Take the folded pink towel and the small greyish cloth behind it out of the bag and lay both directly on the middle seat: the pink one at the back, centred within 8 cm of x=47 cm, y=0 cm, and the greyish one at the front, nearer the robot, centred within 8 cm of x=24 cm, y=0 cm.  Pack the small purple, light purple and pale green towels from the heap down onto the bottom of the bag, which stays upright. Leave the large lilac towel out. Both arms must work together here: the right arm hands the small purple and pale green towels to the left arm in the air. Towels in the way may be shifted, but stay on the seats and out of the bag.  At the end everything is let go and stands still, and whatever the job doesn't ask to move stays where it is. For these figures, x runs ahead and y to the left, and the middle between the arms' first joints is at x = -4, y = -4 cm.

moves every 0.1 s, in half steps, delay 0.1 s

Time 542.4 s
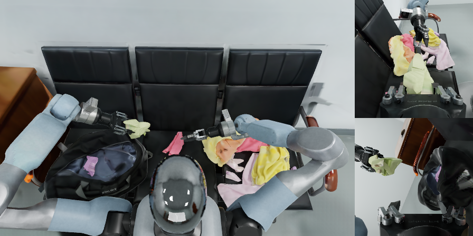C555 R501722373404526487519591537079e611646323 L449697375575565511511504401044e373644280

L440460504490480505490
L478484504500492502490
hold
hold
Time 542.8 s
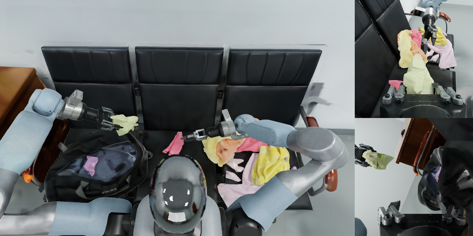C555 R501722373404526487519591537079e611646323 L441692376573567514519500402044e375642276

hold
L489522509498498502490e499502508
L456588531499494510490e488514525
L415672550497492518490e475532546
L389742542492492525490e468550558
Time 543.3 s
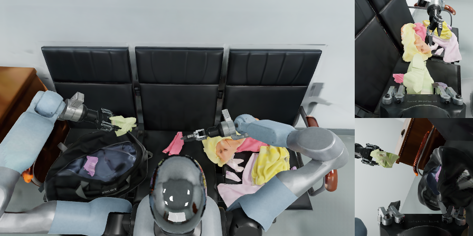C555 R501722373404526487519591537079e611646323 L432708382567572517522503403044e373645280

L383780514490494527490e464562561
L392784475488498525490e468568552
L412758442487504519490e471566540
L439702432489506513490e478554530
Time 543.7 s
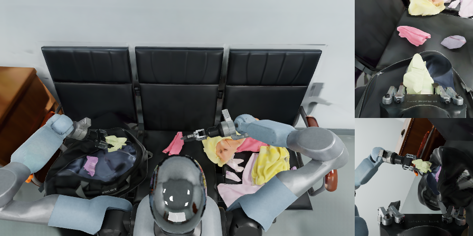C555 R501722373404526487519591537079e611646323 L410763381552584514522502403044e367656289

L466624446493504509490e487534517
L488550475e494514506
L500510494
hold
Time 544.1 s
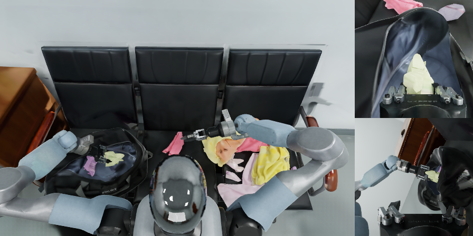C555 R501722373404526487519591537079e611646322 L405778374549587510521500402044e365662292

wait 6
R504502504502500498500e500498500
R517510511504504496500e500494494
R533520520505508490500e503490486
R554530530505514484500e504484476
R573532539507518481500e506480468
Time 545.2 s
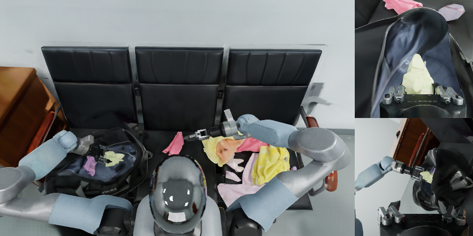C555 R505725376405531491525589538079e611644320 L405778374549587510520500402044e365662292

R593538546509522479500e507478459
R612542550510526475500e511478451
R632542551510530473500e512476443
R650538548510534473500e512476437
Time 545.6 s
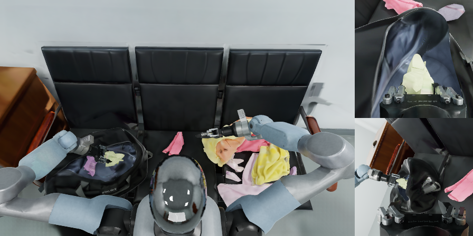C555 R525733385411546508545581538079e612640312 L405778374549587510520500402044e365662292

R667538541510538471500e511476431
R681534532510538469500e511480425
R690532519508540471500e513486423
R697530506508542473500e513492421
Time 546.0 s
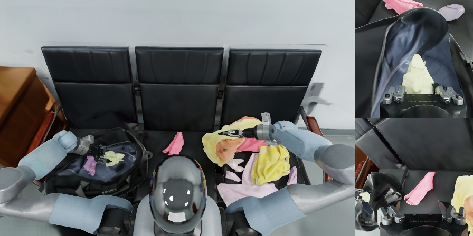C555 R564742393431563536572564526079e614635296 L405778374549587510520500402044e365662292

R704532490506544474500e512496419
R701530472504544476500e512502417
R695534456503544480500e512508419
R684538441501544482500e513514421
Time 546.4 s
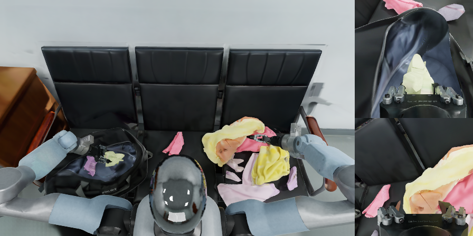C555 R604748388457571556587550503079e616635280 L405778374549587510520500402044e365662292

R673546428499542484500e513518425
R655548419497540486500e511524429
R638556410495538488500e511528433
R618558408495534490500e512530437
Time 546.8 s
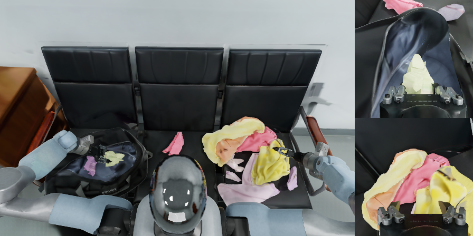C555 R637758372483576563589539476079e619639266 L405778374549587510520500402044e365662292

R600564407494532494500e512534445
R584566410494530496500e511534451
R568566413494526496500e509532457
R551562420494522496500e507530461
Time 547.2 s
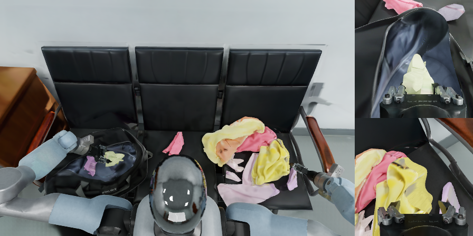C555 R655771353500579561583534456079e620645256 L405778374549587510520500402044e365662292

R537556431494518498500e508528467
R524550442494514500500e506526476
R517542455494512500500e507522481
R514530467496508500500e505516488
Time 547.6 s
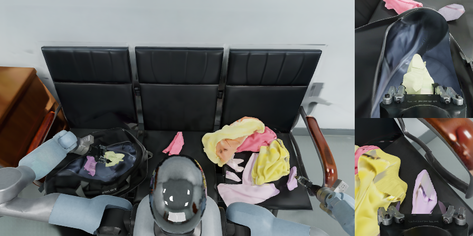C555 R662781341507582557578531446079e621649250 L405778374549587510520500402044e365662292

R507518483e504510494
R504510494e502506498
hold
hold
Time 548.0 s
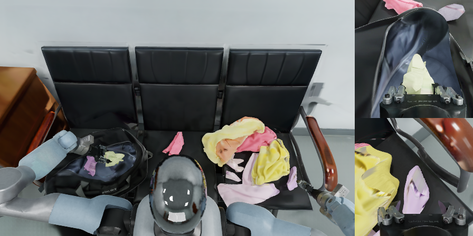C555 R663783338508582556577531444079e622651249 L405778374549587510520500402044e365662292

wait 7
R499526516500502498510 L504530500497500508490
R498550532500502498510 L510558501495500518490
R491564539500502502508 L520572499495502520490
R500540522 L518546495497502512490
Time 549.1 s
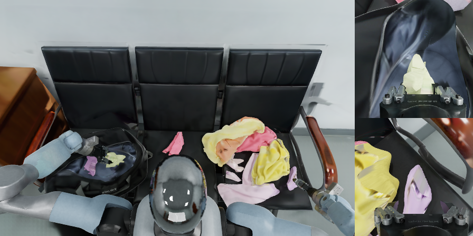C555 R662792344508582557577531444089e626657253 L406787375539592509521501402044e365664297

R506540524 L514548495495502512490
R512550531 L510560501495500518490
R505562542 L518572497494502522490
R508538524 L514548493495502514490
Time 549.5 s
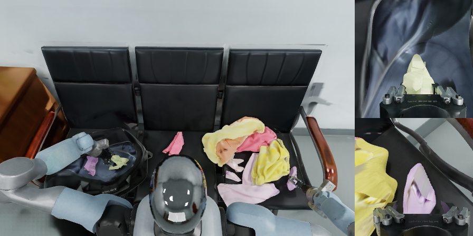C555 R662802350508582557577531444089e631664258 L407799376527596507521501402044e366665305

R507512508500502498460 L511518491496502504532
R508498499500502498460 L502502496498500500532
R502498498500500500460 L502498500500500500528
R502498498500500500460 L500498500500500500511
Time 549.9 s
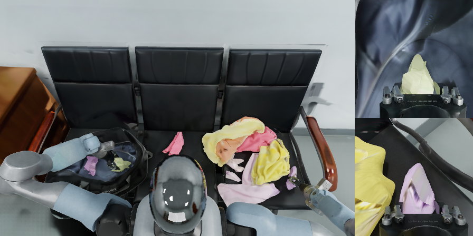C555 R663803351509582557577531444049e632668260 L409801375526596505520500402073e367666309

R502498498498500500460
R500500498498500500460
R496500500500500502460
R496500500500500502460
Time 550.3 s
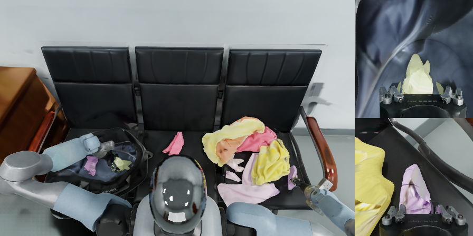C555 R664803351509582556577530443042e631666259 L409801375526596505520500402075e367665308

R489456485 L500452500
R482412467 L500406500
R486384467 L509382509503502490500
R480384473 L515386507505504482500
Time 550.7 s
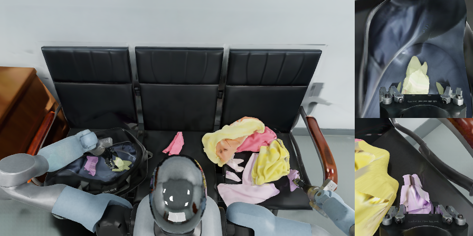C555 R661789345509583555576530443042e626657252 L410786374528596504519498402075e367661302

R477384480 L521390509504506476500
R481384481 L529390510504506474500
R481396491502488496490 L549400511506506470529
R484408499504474494490 L569412509506506468529
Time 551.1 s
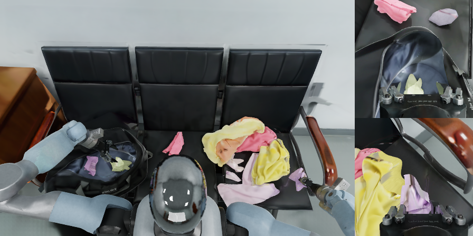C555 R657770341508583556577530444042e616645244 L416767375544590504515497401078e366658294

R488418507503470492490 L583424506504506466521
R498422506501472492490 L591426508506508466506
R497424510501472492490 L593428508506508466500
R499426508501472492490e475464514 L595428506504508466500
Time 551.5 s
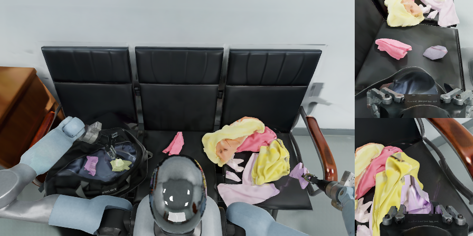C555 R653753342498582558589528465042e608638241 L435749376567574504509497400103e364663291

R499424508501472492490e473460522 L594432502502510466500
R500426506501472490490 L594432502504510468500
R499426508501472490490 L594434502504508468500
R499426508501472492490 L594432502504508466500
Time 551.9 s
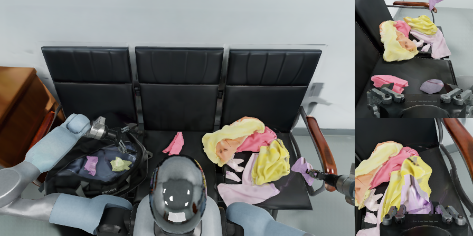C555 R650739343489582557596524485042e604632243 L455734377583555501502498400103e364665295

R499424508501470492490e482470525 L594434500502510466500
R499424508501472492490e482468529 L594436502502510468500
R504454504499484492490 L554466500501506482500
R508482503500496496490 L516496497
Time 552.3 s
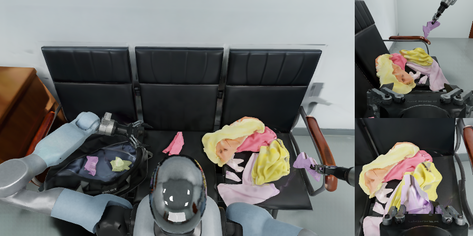C555 R649726344482582555598520502042e601629246 L471722377593537496496500400103e365664301

R504496500
R504496502
R502498502
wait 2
R498498506502498498490e500498502
R488494523502492496490e501494512
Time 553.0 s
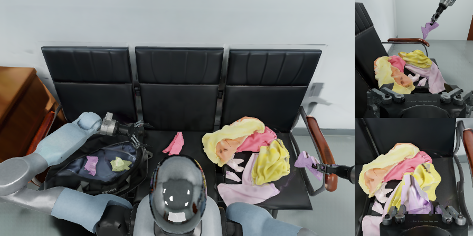C555 R649726344482582555598519503042e601628247 L471722377593537496496499400103e366664302

R469492548501482492490e502488528
R449490574503472488490e503484542
R426496591505464488490e504482556
R401500603507458487490e505480568
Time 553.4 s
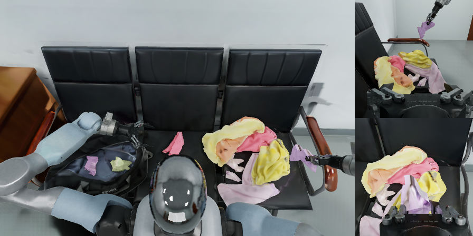C555 R640724358479582554597511521042e601625255 L471722377593537496496500400103e366664302

R375508611507452487490e505482578
R347516613507446491490e506486588
R321526607510442495490e507490596
R298534592510440501490e507498600
